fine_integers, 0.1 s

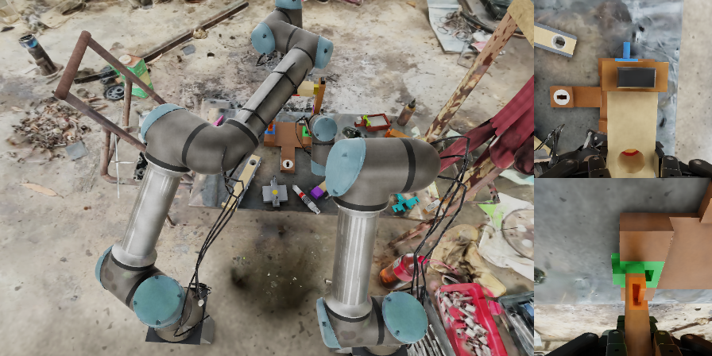R 743 -116 104, 75 0 -66, 0 100 1, 23. L 746 -21 270, 0 -16 -99, 100 1 0, 45. Camera -135 47 1015, 54 1 -84, 6 -100 2
74339,-11632,10421,59,22972,55,2326,74640,-2084,27041,21287,21494,-1671,4526

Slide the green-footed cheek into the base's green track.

74335,-11327,10323,45,22985,70,22,74654,-2061,27037,21301,21497,-1666,515
